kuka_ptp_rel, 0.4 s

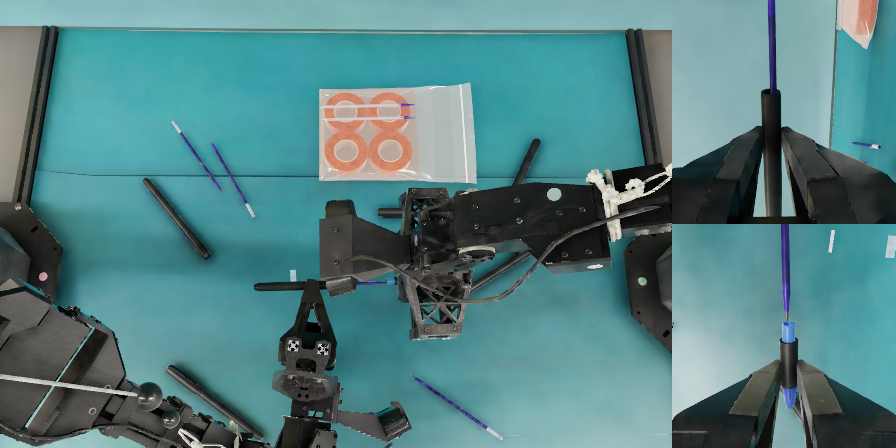R joints 3 5 19 1 57 -2, -15 -76 111, 0 15 -99, 100 5 1, 6. L joints -29 46 -3 74 106 -44, -30 32 104, 99 -11 1, 1 4 -100, 9. Camera -167 7 801, 30 0 -95, 1 -100 0

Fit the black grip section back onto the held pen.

R: PTP_REL {A1 -0.01, A2 1.87, A3 -2.43, A4 -0.01, A5 0.57, A6 0.00}
R: GRIP(0.0)
L: GRIP(0.0)
